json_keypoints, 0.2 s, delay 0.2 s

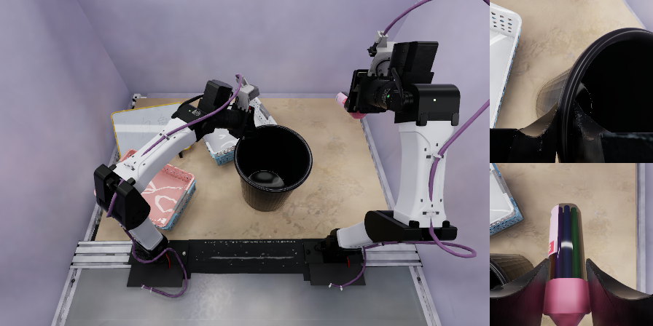R 341 -300 390, 79 1 -61, 1 -100 0, 41. L 334 -26 254, 31 -77 -55, -72 -57 39, 15. Camera -110 10 857, 48 -1 -87, 0 -100 0
{"right": {"points": [246.2, -301.2, 463.5, 340.4, -268.9, 389.9, 341.2, -330.3, 389.6]}, "left": {"points": [295.9, 66.5, 320.1, 321.1, -36.3, 260.9, 346.1, -16.5, 247.3]}}

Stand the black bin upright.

{"right": {"points": [246.2, -301.1, 463.6, 340.8, -289.6, 389.9, 341.0, -309.6, 389.8]}, "left": {"points": [297.7, 66.0, 320.3, 309.6, -48.3, 269.7, 363.5, -6.3, 241.5]}}
